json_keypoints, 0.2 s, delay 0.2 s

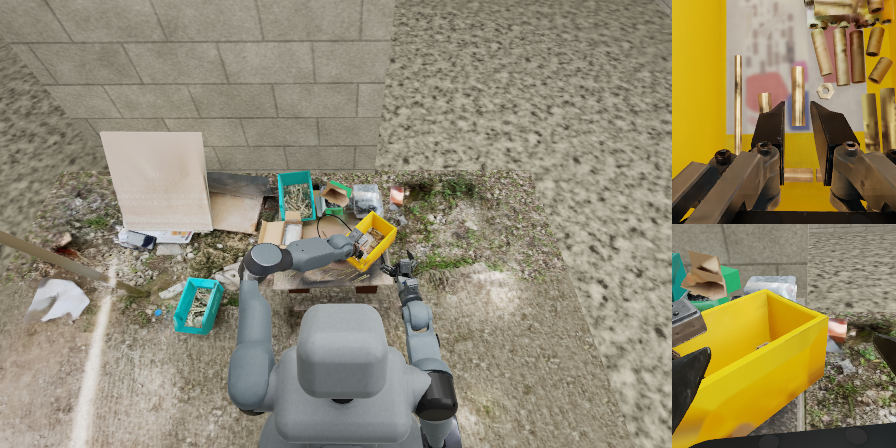R 543 -209 179, 96 15 -25, 16 -99 1, 101. L 628 -84 17, 39 -31 -86, -68 -73 -5, 16. Camera -112 3 1416, 54 1 -84, 1 -100 -1
{"right": {"points": [427.9, -226.7, 208.8, 533.2, -149.0, 177.8, 552.2, -268.9, 179.6]}, "left": {"points": [580.3, -46.8, 120.7, 615.1, -97.3, 16.0, 640.0, -70.9, 17.8]}}

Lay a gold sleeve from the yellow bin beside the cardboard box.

{"left": {"points": [581.7, -47.9, 119.3, 622.6, -92.3, 15.1, 636.3, -77.7, 16.1]}}
